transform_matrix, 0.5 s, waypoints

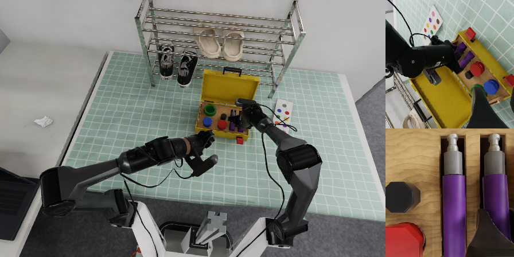R 428 -148 56, 36 -3 -93, -5 -100 1, 21. L 215 11 255, 53 -54 -66, -28 62 -73, 32. Camera -117 40 910, 50 3 -87, 11 -99 3
right matrix: 0.933 -0.054 0.357 0.428 -0.047 -0.998 -0.028 -0.148 0.358 0.009 -0.934 0.056; gripper: 0.021
left matrix: -0.803 -0.277 0.528 0.215 -0.569 0.621 -0.539 0.011 -0.179 -0.734 -0.656 0.255; gripper: 0.032

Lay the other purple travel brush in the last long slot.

right matrix: 0.901 -0.053 0.431 0.429 -0.046 -0.999 -0.026 -0.148 0.431 0.003 -0.902 0.053; gripper: 0.000
